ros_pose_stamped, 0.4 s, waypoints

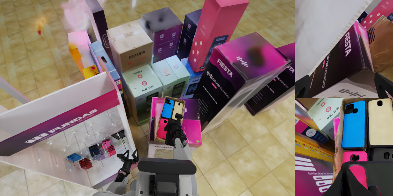R 511 -69 233, 73 21 -65, -9 -92 -39, 7. L 343 184 41, 95 -21 -23, -2 -78 63, 88. Camera 71 54 1348, 49 3 -87, 6 -100 0
right_pose: {position: {x: 0.5111, y: -0.0688, z: 0.2331}, orientation: {x: -0.901, y: 0.119, z: -0.384, w: 0.165}}
right_gripper: {position: 0.0068}
left_pose: {position: {x: 0.3429, y: 0.1840, z: 0.0413}, orientation: {x: 0.761, y: 0.186, z: 0.558, w: 0.276}}
left_gripper: {position: 0.0883}

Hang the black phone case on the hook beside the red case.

right_pose: {position: {x: 0.4459, y: -0.0245, z: 0.2636}, orientation: {x: -0.850, y: 0.086, z: -0.331, w: 0.401}}
right_gripper: {position: 0.0000}
left_pose: {position: {x: 0.3264, y: 0.1405, z: 0.1181}, orientation: {x: 0.759, y: 0.123, z: 0.429, w: 0.474}}
left_gripper: {position: 0.0900}
